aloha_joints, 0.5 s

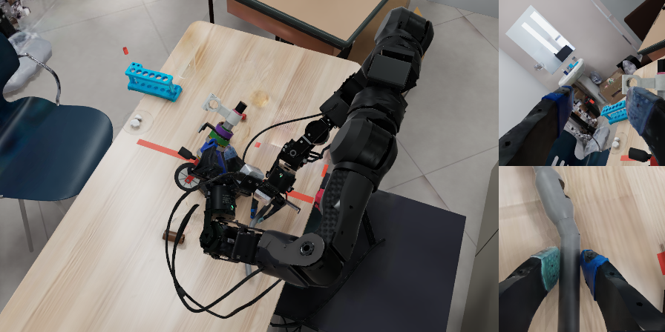R joints 18 5 -68 57 5 12 -12, 208 131 28, 24 69 -69, 97 -23 11, 15. L joints -23 -82 51 90 -18 -5 -69, 273 173 368, 38 -91 17, -57 -38 -73, 39. Camera -20 739 1240, 21 -52 -83, -93 -38 0
[-0.405, -1.424, 0.893, 1.575, -0.317, -0.090, -1.209, 0.42, 0.320, 0.086, -1.189, 0.995, 0.081, 0.212, -0.217, 0.16]

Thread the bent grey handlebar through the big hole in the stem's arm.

[-0.405, -1.424, 0.893, 1.575, -0.317, -0.090, -1.209, 0.42, 0.294, 0.309, -1.132, 1.402, 0.154, 0.276, -0.320, 0.00]
